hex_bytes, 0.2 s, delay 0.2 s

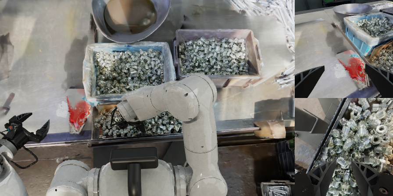R -54 1098 242, 1 100 -3, -55 3 83, 32. L -451 941 224, 29 58 76, 93 2 -37, 90. Camera 1169, -1 95 32, 100 1 0

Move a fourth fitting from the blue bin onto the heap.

7F98257BC8008008009D9800800800800800800000
